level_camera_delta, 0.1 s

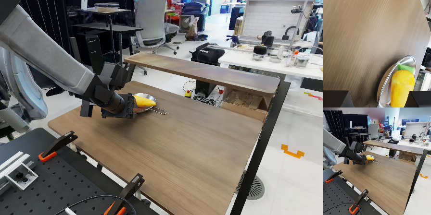R -99 370 558, 6 69 72, 8 -72 69, 24. Camera 394, -1 54 84, 100 1 0

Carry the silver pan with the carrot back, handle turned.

R500486491499501500501
